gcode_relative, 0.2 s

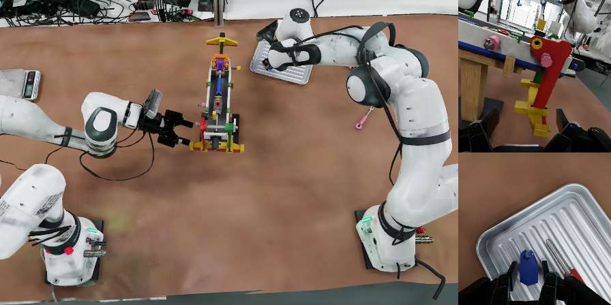R 714 -205 19, 20 17 -96, 63 -78 0, 40. L 307 122 166, -20 -93 -31, -94 10 33, 83. Camera -271 20 1221, 43 -2 -90, -4 -100 0

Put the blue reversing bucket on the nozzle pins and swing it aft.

T1 G91 G1 X1.0 Y1.5 Z-1.0 A0.2 B0.0 C0.1 S0.4
T2 G91 G1 X0.0 Y0.0 Z0.0 A0.0 B0.0 C0.0 S84.0
